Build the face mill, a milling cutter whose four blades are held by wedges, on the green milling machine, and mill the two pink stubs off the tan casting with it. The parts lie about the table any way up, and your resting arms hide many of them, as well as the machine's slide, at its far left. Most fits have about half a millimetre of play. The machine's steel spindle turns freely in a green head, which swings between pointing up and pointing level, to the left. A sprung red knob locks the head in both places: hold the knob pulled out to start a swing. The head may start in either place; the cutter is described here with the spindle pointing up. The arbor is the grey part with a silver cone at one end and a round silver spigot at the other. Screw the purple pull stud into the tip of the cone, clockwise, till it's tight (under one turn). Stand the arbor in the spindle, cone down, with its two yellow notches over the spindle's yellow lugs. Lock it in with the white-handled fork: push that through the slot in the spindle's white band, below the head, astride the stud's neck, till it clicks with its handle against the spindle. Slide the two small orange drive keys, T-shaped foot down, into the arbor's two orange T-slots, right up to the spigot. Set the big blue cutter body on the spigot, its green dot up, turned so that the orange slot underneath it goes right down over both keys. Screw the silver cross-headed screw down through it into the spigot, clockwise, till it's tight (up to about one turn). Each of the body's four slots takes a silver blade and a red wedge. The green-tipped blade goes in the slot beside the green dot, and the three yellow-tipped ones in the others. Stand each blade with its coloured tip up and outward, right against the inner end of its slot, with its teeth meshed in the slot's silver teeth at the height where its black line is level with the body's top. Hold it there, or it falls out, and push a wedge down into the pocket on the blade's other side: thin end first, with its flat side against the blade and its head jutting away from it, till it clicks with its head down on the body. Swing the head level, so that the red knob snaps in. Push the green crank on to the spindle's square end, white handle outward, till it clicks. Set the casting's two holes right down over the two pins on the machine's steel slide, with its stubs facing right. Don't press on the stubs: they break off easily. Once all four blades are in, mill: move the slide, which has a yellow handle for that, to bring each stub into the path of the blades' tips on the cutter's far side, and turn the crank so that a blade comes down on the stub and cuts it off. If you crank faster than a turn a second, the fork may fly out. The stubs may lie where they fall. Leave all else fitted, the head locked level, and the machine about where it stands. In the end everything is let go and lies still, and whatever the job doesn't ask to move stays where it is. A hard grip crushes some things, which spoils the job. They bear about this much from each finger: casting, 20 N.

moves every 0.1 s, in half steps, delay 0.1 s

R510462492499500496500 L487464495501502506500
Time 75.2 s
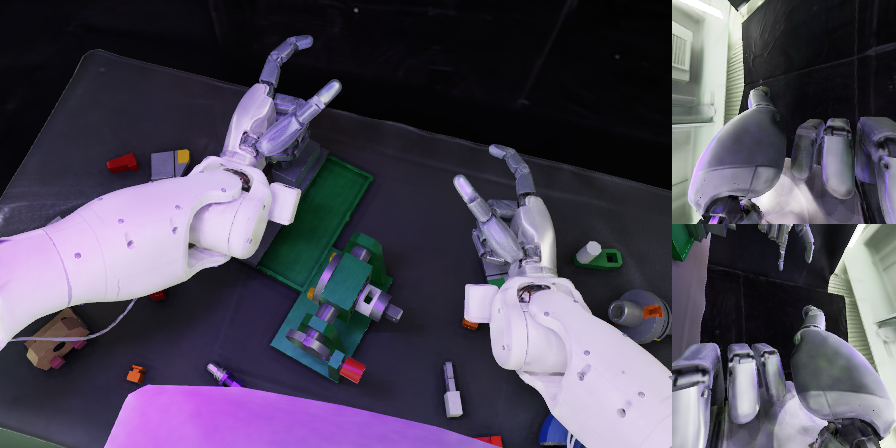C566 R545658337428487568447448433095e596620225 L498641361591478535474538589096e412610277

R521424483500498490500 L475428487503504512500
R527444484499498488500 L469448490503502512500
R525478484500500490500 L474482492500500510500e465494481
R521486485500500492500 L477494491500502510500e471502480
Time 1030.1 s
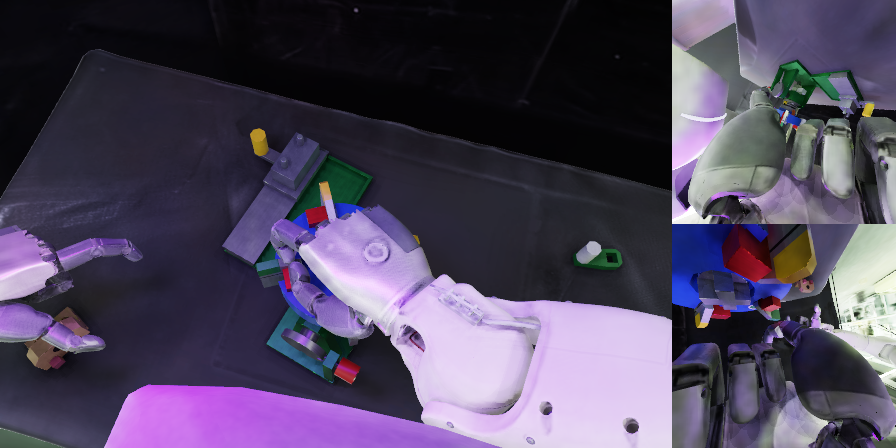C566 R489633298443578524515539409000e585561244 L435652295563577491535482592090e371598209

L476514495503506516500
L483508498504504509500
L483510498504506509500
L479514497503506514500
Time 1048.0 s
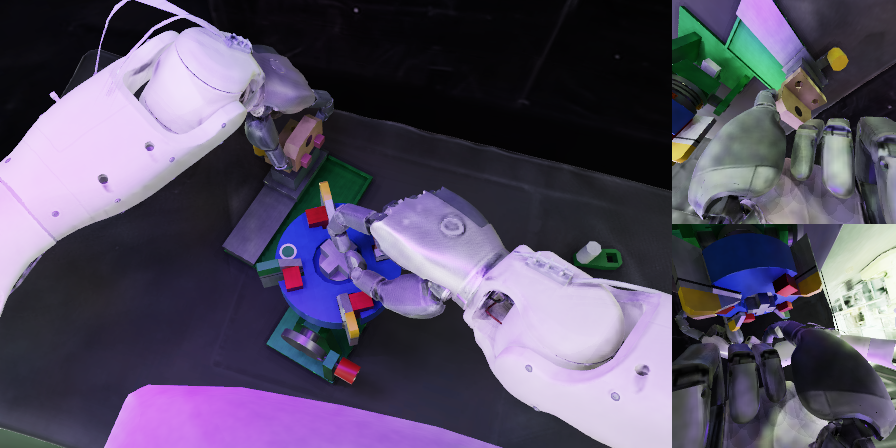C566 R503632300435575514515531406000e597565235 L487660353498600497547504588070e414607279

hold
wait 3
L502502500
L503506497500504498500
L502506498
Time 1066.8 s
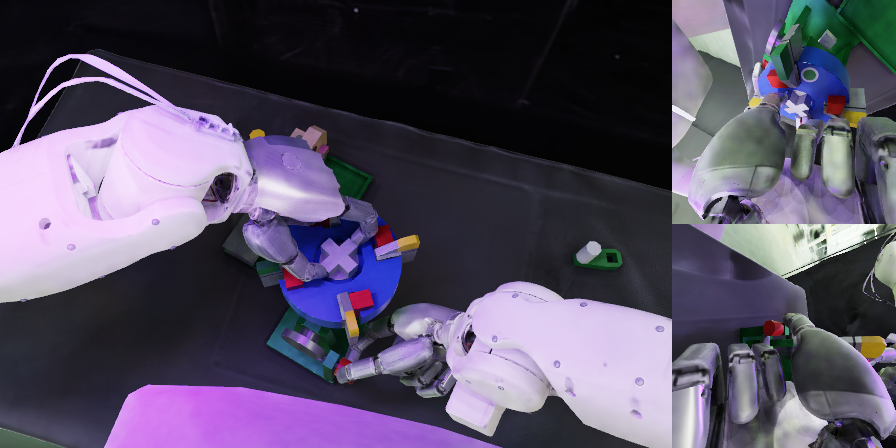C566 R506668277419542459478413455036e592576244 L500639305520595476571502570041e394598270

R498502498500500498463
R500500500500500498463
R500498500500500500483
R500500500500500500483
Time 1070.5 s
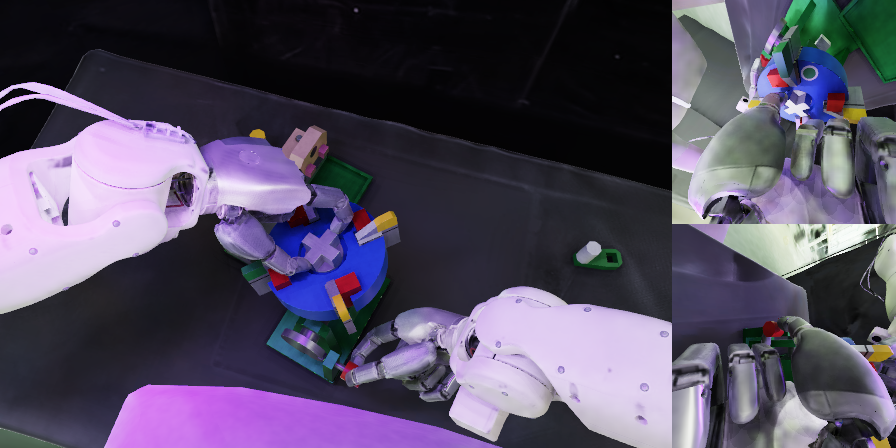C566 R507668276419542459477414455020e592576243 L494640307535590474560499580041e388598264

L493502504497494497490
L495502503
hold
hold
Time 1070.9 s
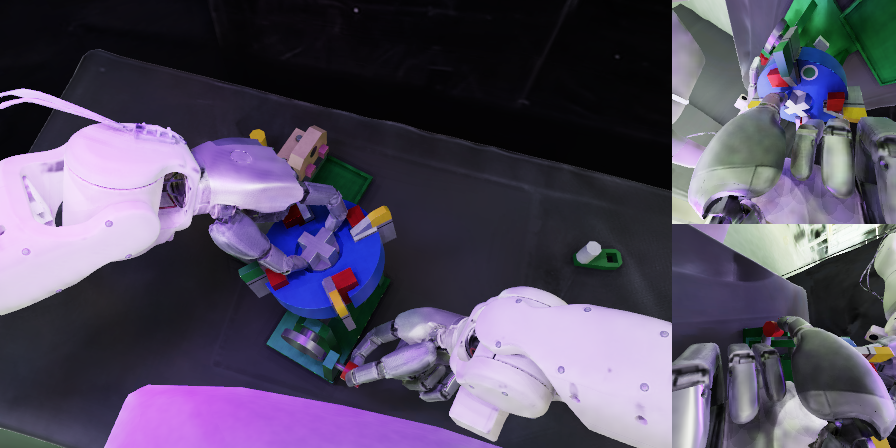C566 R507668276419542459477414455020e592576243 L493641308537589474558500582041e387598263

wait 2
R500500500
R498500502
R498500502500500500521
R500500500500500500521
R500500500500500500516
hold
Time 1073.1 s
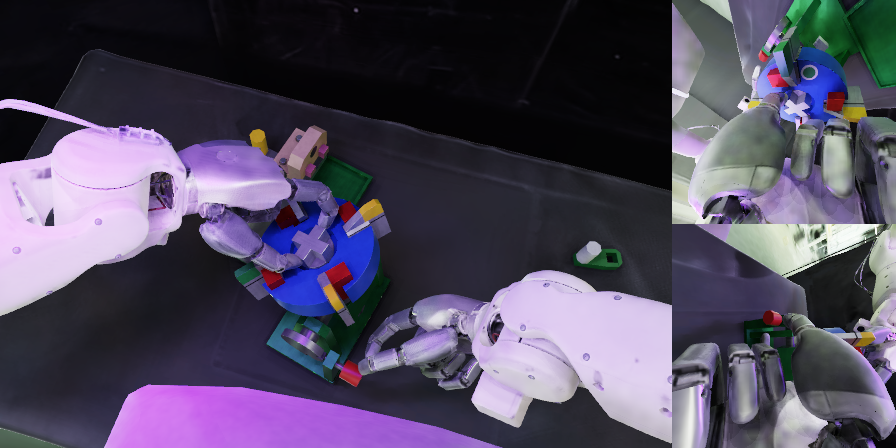C566 R513665280419542459477413455036e594573241 L491642309544585472554500584041e385598261

L483508508484488485490
L481510508482486484490
L481510508482486484490
L489506505490492490490
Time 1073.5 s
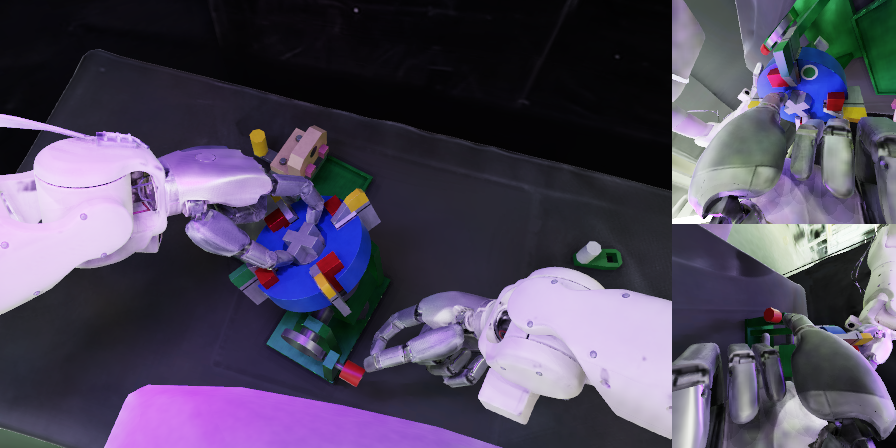C566 R514664280419542459477413455036e595573240 L488644310555577467546505589041e383598258

L491506504492494492490
L491508504487492489490
L491508504488492490490
L491506504490492490490
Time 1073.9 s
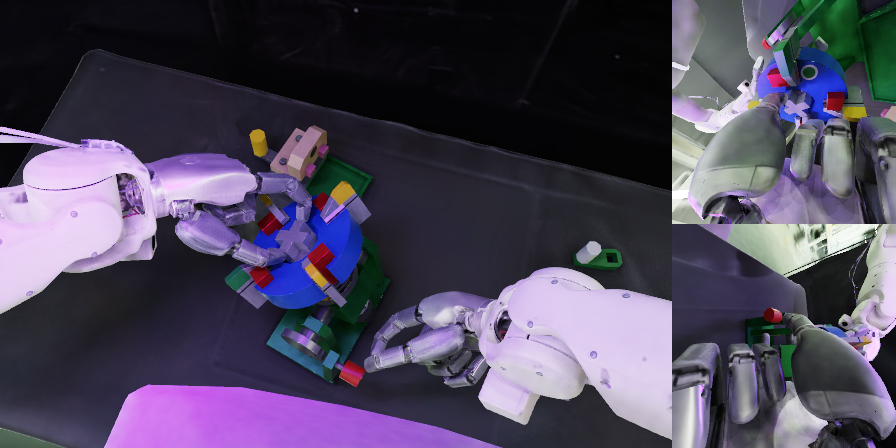C566 R514664280419542459477413455036e595573240 L485646311562570465541509591041e382599257

L491506504490492490490
L493506504490494492490
L495506503490494492490
L495504503490494494490
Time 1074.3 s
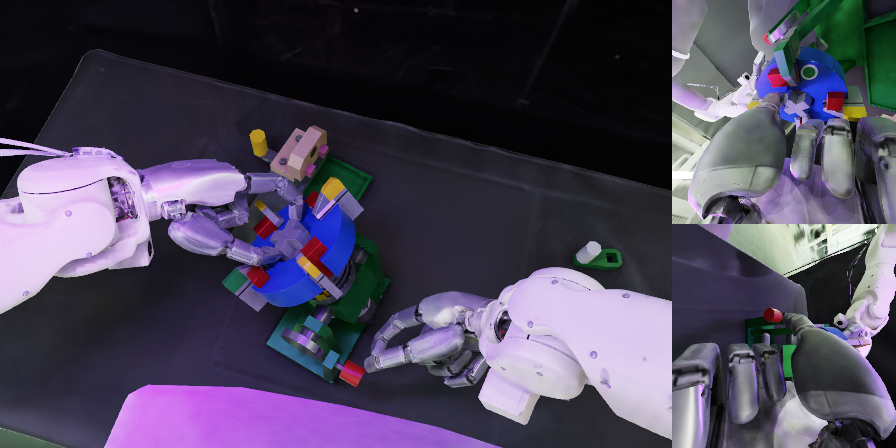C566 R514664280419542459477413455036e595573240 L483648312568563463537513592041e382599256

L495504503492496494490
L497504503492496494490
L496504501492496494490
L496502501495496495490
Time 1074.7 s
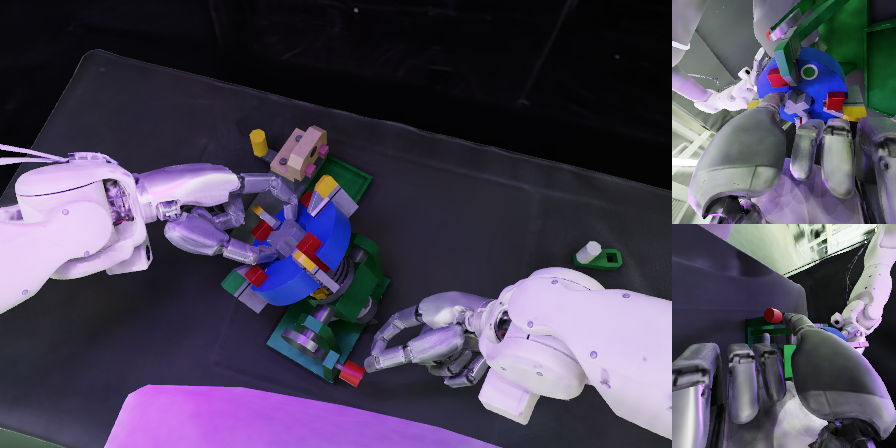C566 R514664280419542459477413455036e595573240 L482649313572558462535517592041e382600255

L497502503495498495490
hold
L498502500495498497490
L498502500493496495490
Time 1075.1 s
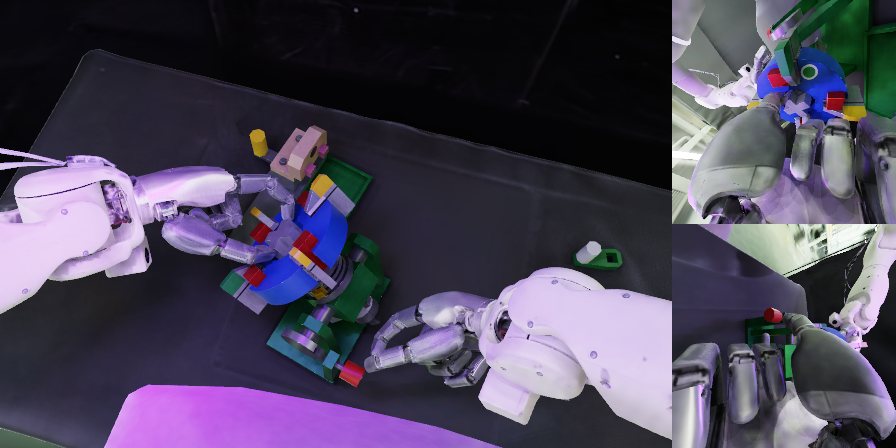C566 R514664280419542459477413455036e595573240 L482650313574555461534519592041e382600255

L498502502492496494490
L498502502494496493490
L498502500495498495490
L497504503495498495490
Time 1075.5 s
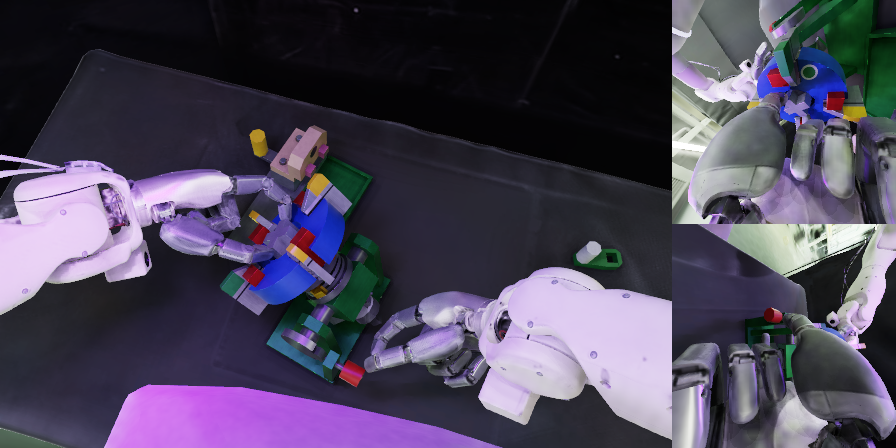C566 R514664280419542459477413455036e595573240 L481651314577550461532523592041e382601255

L497504503495496495490
L498500500
hold
hold
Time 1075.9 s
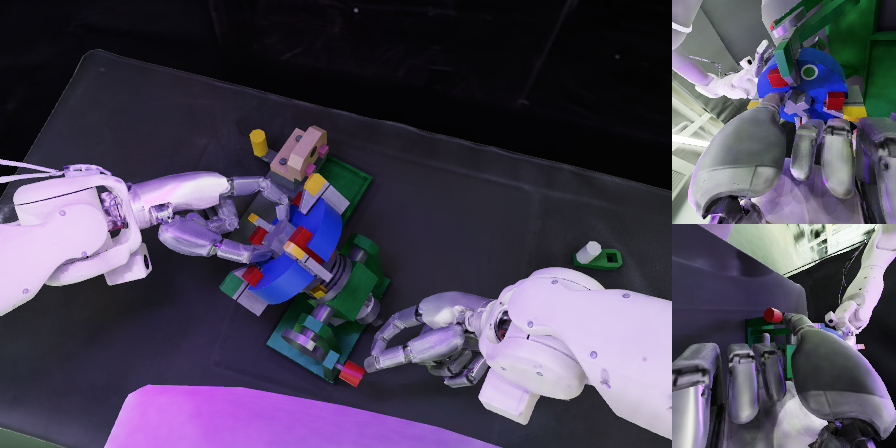C566 R514664280419542459477413455036e595573240 L480652314579548461531525592041e382601255

hold
L497506503490496492490
L491514506481492488490
L491518506477492487490
L491518506479492486490
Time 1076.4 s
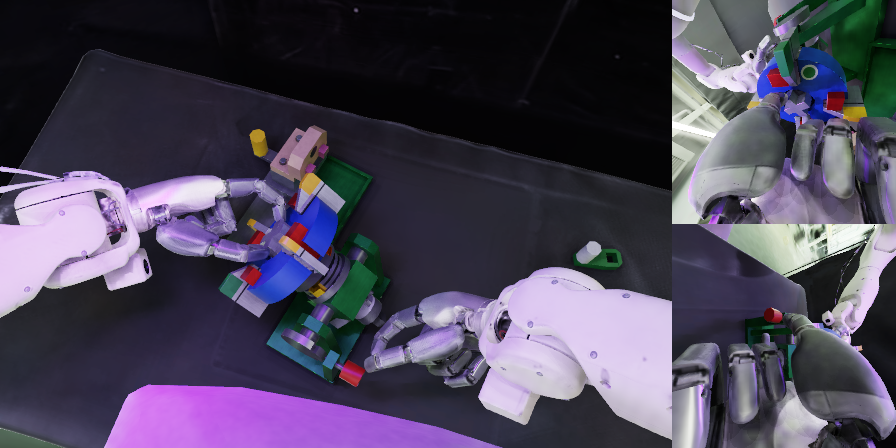C566 R514664280419542459477413455036e595573240 L479654314583539459529532590041e382603255

L497510503488496492490
L497508503488496492490
L495512503483494489490
L497512503486496491490
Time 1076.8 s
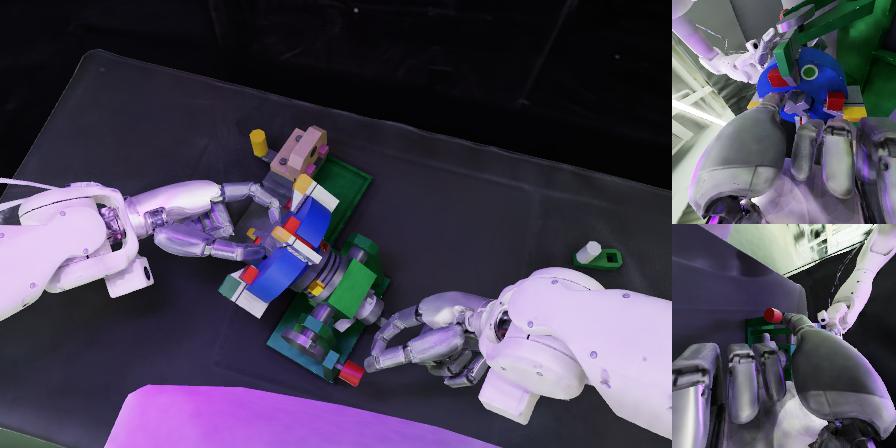C566 R514664280419542459477413455036e595573240 L478657315587528459528541587041e384605255

L497510503488496492490
L496510501488496492490
L496510501488496492490
L497508503490498494490
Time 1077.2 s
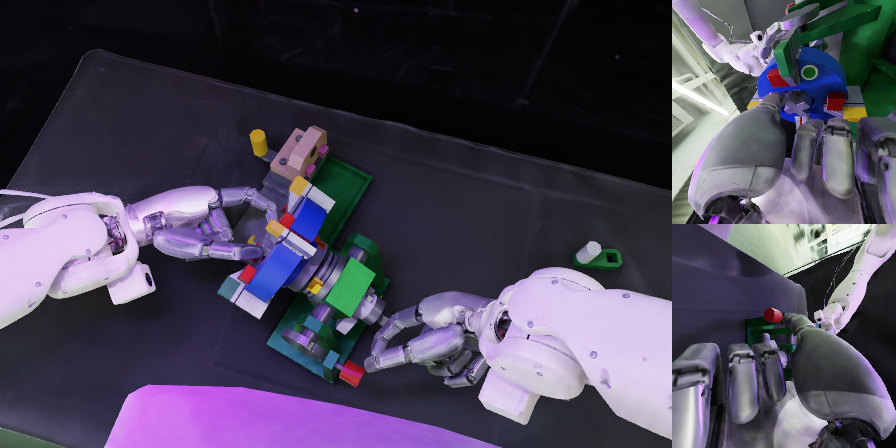C566 R514664280419542459477413455036e595573240 L477660315589519459528547584041e385608255

L498508502490498494490
L498508500490498494490
L498508500491498496490
L498506502491498496490
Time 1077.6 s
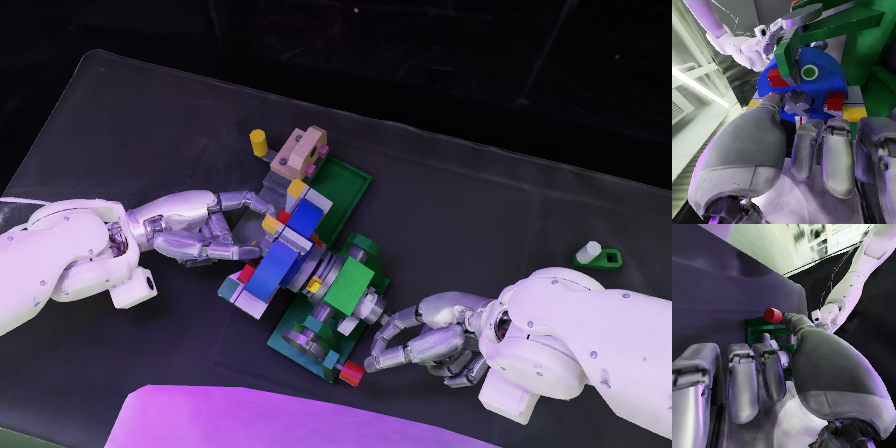C566 R514664280419542459477413455036e595573240 L476662316591512459529552580041e386609255

L498506502493498495490
L498506500495498495490
L498506500495500495490
L498506502497500495490
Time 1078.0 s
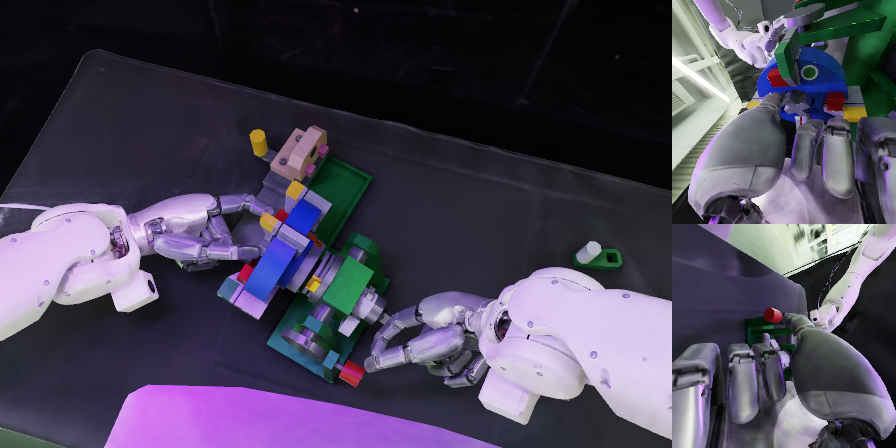C566 R514664280419542459477413455036e595573240 L476663316591507460530555578041e387611255

L498506502497500495490
L498506500497500495490
L498506500497500495490
L498506502496500493490
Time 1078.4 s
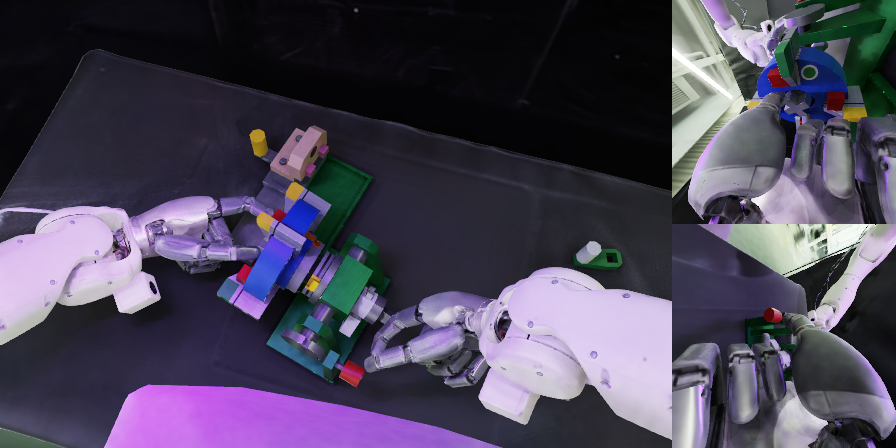C566 R514664280419542459477414455036e595573240 L476664316591503459532556577041e388612256

L498506500496500493490e506520492
L498508500495498495490e506520490
L498508500
L498506500
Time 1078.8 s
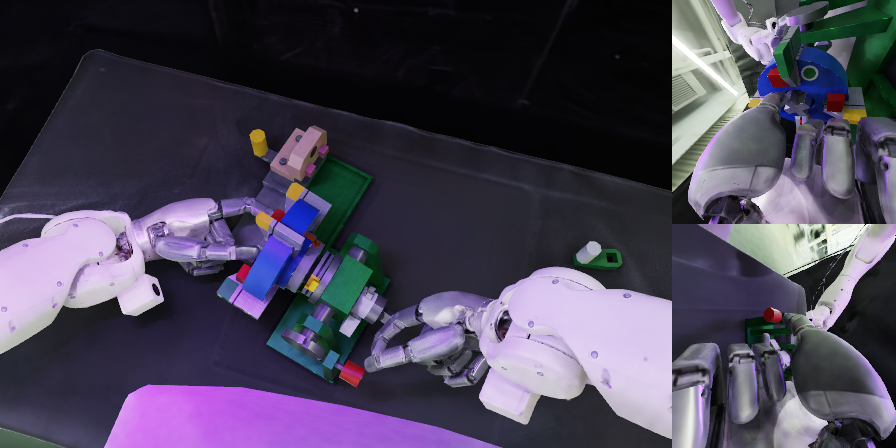C566 R514664280419542459477413455036e595573240 L476665316592497460535556575041e389616255

L498506500
L498506500
L498506500
L498506500
L498506500
L498506500
L498506500
L498508498498500500490
L498512498497500497490
L498514498497500495490
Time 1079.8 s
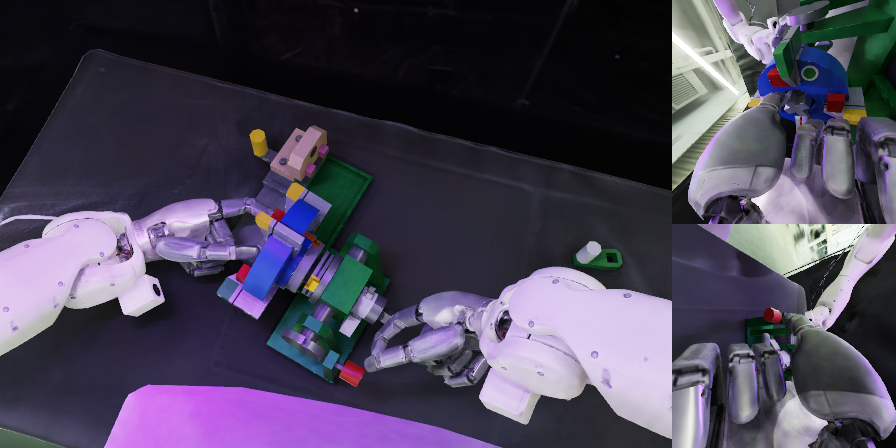C566 R514664280419542459477413455036e595573240 L476665316591495460536556575041e390616255

L498514498495500497490
L498514498
L498516498496500501490
L498518498496500499490e508522490
